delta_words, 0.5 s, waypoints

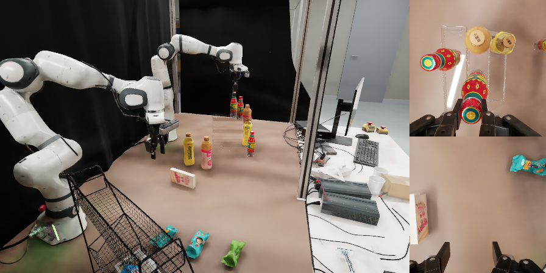R -217 534 1050, -1 100 0, -51 -1 -86, 60. L 217 434 1827, 0 100 1, 0 1 -100, 28. Camera 805, 0 39 92, 100 0 0

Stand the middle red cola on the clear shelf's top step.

R right 0 open 1 L left 2 up 1 away 73 tipnear 1 close 28
